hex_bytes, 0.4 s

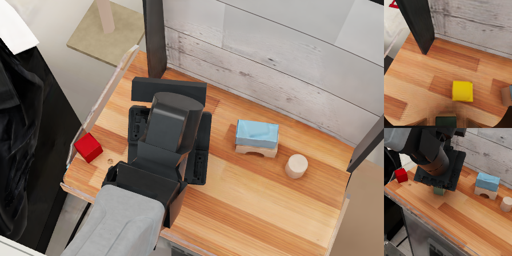R -31 760 260, 6 77 63, 100 1 -10, 59. Camera 780, 0 93 38, 100 0 0

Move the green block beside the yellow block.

8068017E4800800800FFF
